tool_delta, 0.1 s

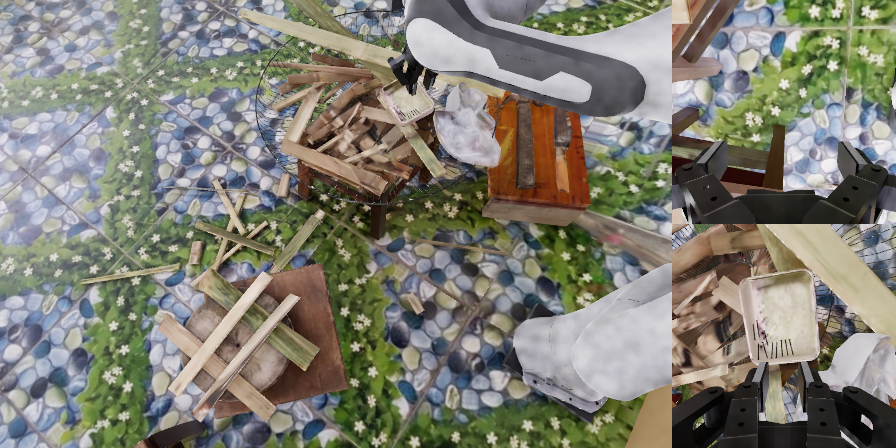R 144 583 521, 5 100 6, 94 -7 34, 24. L -127 669 -169, 1 100 -3, 79 -2 -61, 85. Camera 987, -2 92 38, 100 2 0

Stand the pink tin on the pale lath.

R516519500498497491501
